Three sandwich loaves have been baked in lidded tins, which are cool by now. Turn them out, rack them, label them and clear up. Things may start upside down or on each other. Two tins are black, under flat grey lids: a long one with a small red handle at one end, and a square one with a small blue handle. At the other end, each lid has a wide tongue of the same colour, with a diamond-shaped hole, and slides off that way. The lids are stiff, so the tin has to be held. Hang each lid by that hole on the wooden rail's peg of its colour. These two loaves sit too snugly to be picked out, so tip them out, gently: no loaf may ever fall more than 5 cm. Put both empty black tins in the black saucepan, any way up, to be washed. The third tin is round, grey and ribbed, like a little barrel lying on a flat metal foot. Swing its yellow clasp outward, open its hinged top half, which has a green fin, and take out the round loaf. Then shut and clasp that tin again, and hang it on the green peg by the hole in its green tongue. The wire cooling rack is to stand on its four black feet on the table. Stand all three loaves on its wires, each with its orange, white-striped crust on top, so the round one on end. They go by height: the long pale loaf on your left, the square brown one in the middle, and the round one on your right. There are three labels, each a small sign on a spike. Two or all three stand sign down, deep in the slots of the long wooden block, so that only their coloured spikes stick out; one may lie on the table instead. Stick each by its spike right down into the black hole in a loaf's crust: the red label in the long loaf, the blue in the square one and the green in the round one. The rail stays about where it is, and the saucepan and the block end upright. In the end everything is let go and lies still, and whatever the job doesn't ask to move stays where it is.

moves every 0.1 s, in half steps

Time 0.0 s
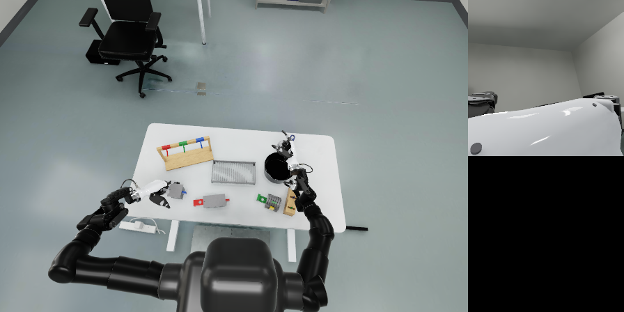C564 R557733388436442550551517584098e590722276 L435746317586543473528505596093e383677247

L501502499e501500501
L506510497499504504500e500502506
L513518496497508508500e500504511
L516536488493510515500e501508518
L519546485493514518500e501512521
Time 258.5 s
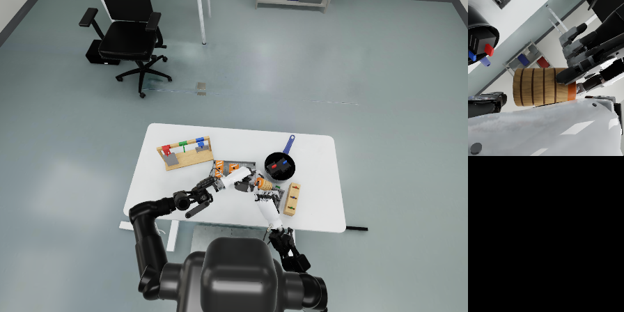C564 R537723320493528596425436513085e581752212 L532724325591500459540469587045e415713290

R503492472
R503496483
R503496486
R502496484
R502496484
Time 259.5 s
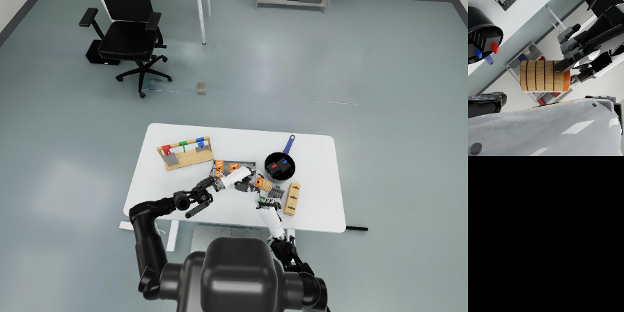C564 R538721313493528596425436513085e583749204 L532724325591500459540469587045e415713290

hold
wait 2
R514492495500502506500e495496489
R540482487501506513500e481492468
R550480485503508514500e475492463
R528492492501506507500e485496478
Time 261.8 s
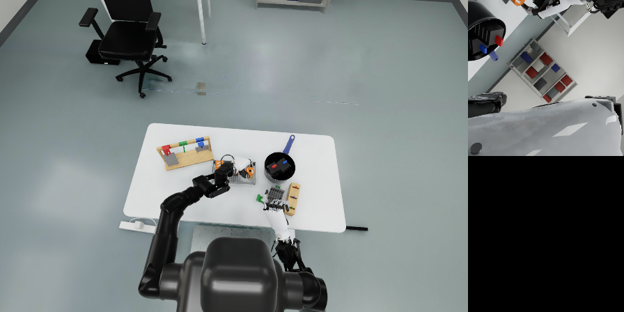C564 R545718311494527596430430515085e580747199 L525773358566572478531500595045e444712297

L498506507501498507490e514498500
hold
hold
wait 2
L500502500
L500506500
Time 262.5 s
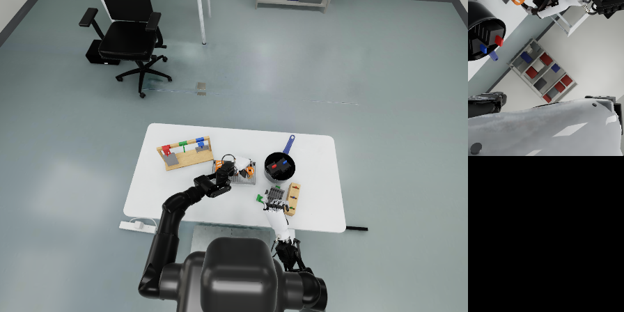C564 R545718311494527596430430515085e580747199 L525774359564574479530501595045e445712297

L500510500
L500512500
L500510500
L500508497
L500510497
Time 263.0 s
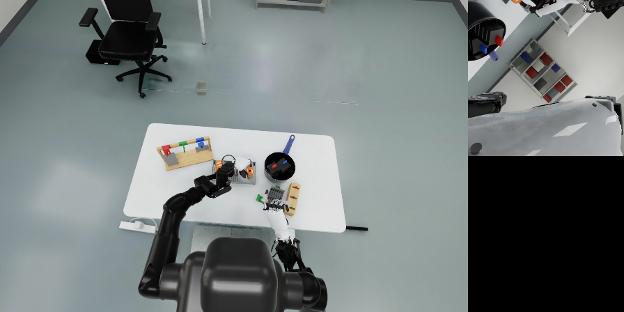C564 R545718311494527596430430515085e580747199 L525776359564574479530501595045e446713297

L499512499
L500512500
L500510500
L501510499
L500510500
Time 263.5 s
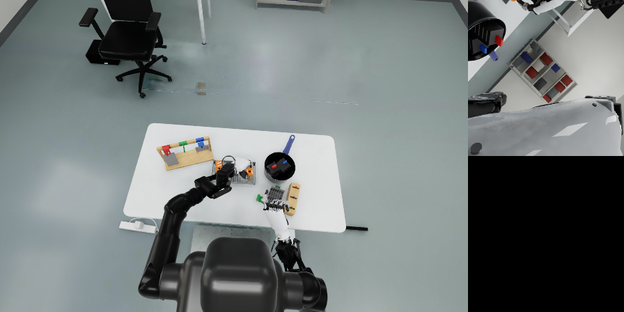C564 R545718311494527596430430515085e580747199 L525779359564574479530501595045e447714296

L499506499
hold
hold
hold
hold
R500500500500500500493 L499502501500500500529
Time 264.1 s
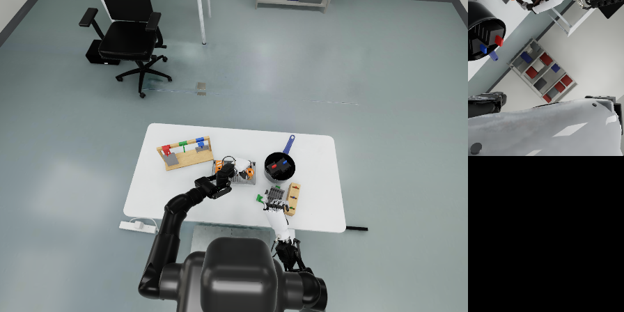C564 R545718311494527596430430515085e580747199 L525779359564574479530501595045e447714296

R500500500500500500493 L499502501500500500529
L499500501500500500519
hold
hold
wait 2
L501488499
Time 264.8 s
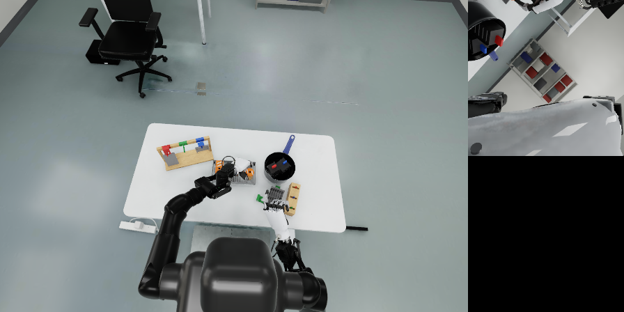C564 R545718311494527596430430515083e580747199 L525779359564574479530501595064e447714296

L504478499
L507470499
L507472499
Re515496505 L506472500500500500489
Re518496505 L504470499500500500489
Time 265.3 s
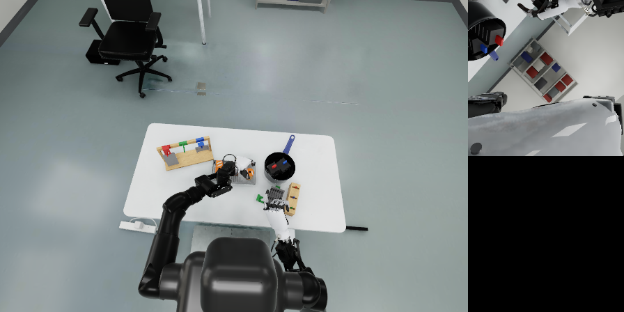C564 R545718311495527596431430516083e581747200 L526772358564574479530501595061e446711297

L504470499
L503474500
L503478500
L501480499
L501480499e499478504
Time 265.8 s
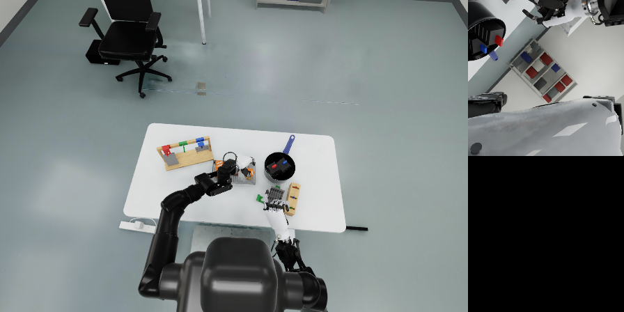C564 R545718311494527596430430515083e582747200 L527767358564574479530501595058e445708298

L500482500e500476506
L501478504
L501482501
L500488500
L500488500
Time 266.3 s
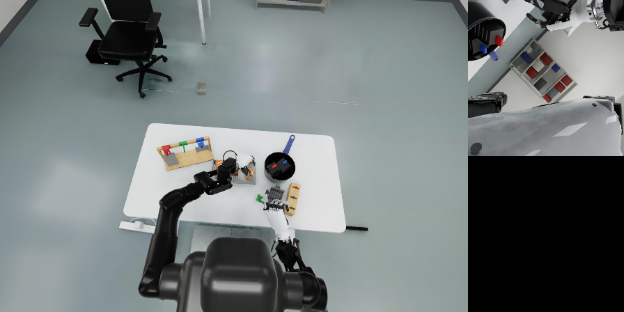C564 R545718311494527596430430515083e582747200 L527763358564574479530500595058e444704299

L500488500
L501488499
L501490499
L501490499
L500490500e503482503
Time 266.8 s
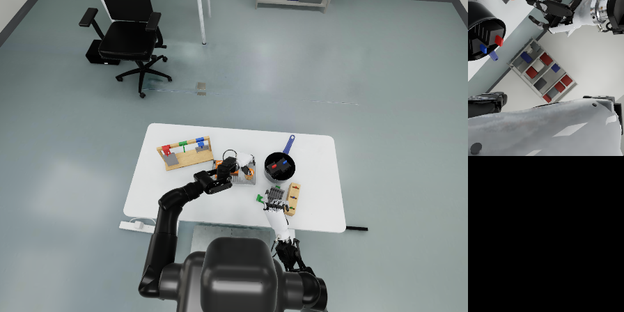C564 R545718311494527596430430515083e582747200 L527761358564574479530501595058e444703299

L500490500e503480503
L503484503
L503488500
L501490499
L500490500
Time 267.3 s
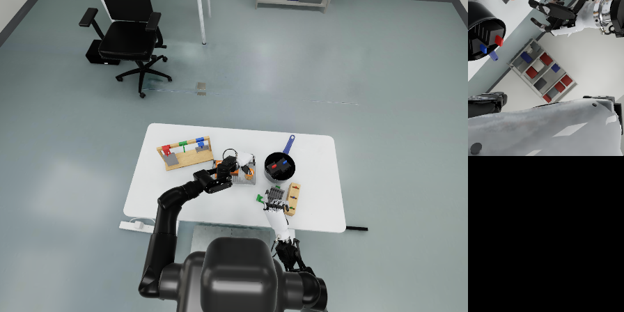C564 R545718311494527596430430515082e582747200 L527759358564574479530500595058e444700299

L500492500
hold
hold
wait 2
L506516486e499512499
L516552454496504496500e492542494
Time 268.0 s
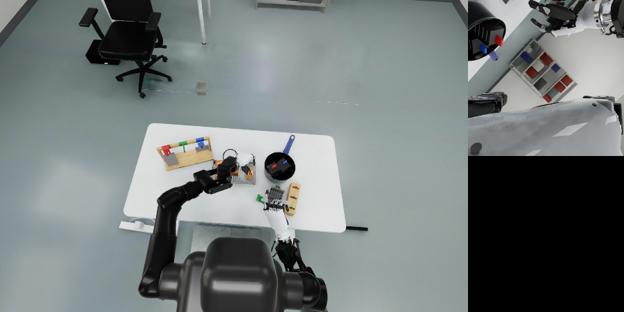C564 R545718311494527596430430515082e582747200 L527759358564574480530500595058e444700299

L532590409492508489500e483578486
L542600376489508483500e477602473
L545582368488506479500e477606461
L541554383488504476500e480592459
L526530420490500481500e486560469
